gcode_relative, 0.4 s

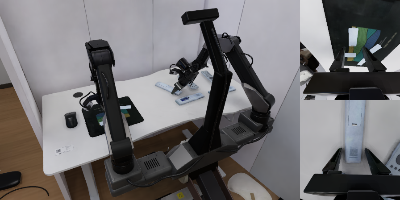R 427 -134 15, 45 23 -86, 46 -89 0, 67. L 325 317 49, 0 -1 -100, 99 16 0, 50. Camera -472 418 694, 75 -31 -59, -39 -92 0

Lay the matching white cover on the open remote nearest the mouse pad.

T1 G91 G1 X-12.0 Y-12.0 Z33.7 A-0.1 B0.9 C5.8 S68.3
T2 G91 G1 X0.0 Y0.0 Z0.0 A0.0 B0.0 C0.0 S49.9
